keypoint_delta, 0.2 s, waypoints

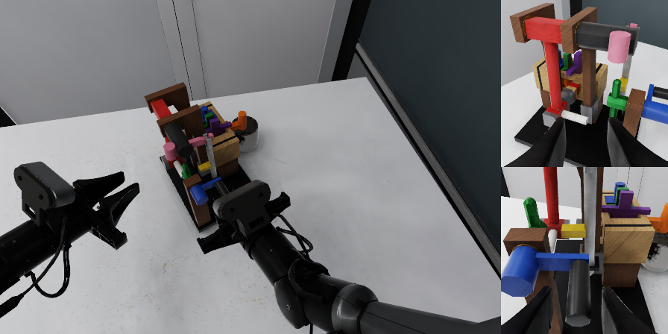R -42 478 273, -49 34 81, 86 -1 52, 31. L -206 422 264, 57 25 78, 81 1 -59, 30. Camera 646, 0 81 58, 100 0 0

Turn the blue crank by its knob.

R499498504495502497503502502 L500500500504500497496500503
